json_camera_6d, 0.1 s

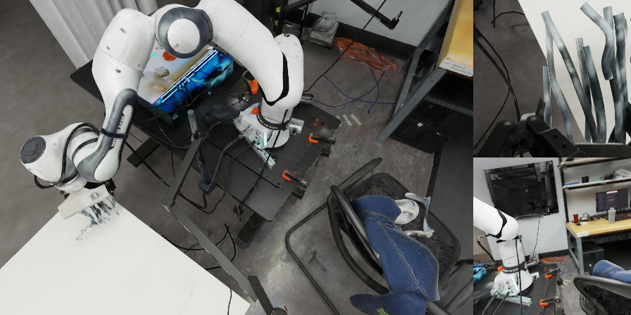R -471 145 935, 4 48 88, -86 46 -21, 76. Camera 977, 0 -47 -88
{"arm": {"position": [-0.471, 0.145, 0.935], "rotation": [0.504, 0.747, -0.433, -0.863, 0.458, -0.215], "gripper": 0.076}}

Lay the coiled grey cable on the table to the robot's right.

{"arm": {"position": [-0.502, 0.204, 0.918], "rotation": [0.298, 0.742, -0.601, -0.954, 0.246, -0.169], "gripper": 0.036}}
